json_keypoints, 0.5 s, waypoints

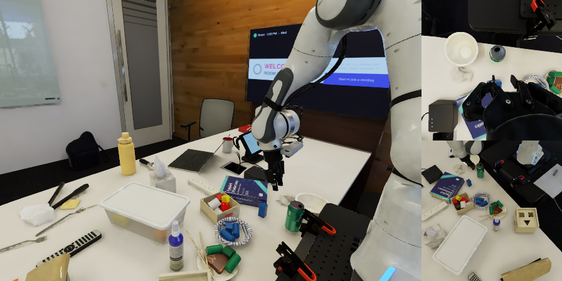R 360 -218 177, -30 0 -95, -1 100 0, 50. Camera 92 549 642, 61 -72 -34, -76 -65 3
{"arm": {"points": [396.3, -217.3, 291.3, 360.6, -252.4, 176.8, 360.0, -182.7, 176.9]}}

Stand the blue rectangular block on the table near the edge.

{"arm": {"points": [444.7, -215.2, 240.2, 402.6, -249.1, 127.4, 403.6, -179.1, 127.7]}}
